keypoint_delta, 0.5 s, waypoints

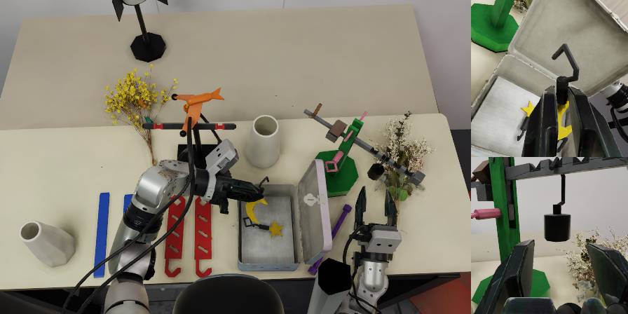R 275 755 308, 11 -25 96, 99 1 -11, 42. L 38 716 293, 93 35 -4, 17 -55 -82, 8. Camera 864, 0 89 46, 100 1 0

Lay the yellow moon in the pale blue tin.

R500500500505500500496500500 L552480503452578470455565458
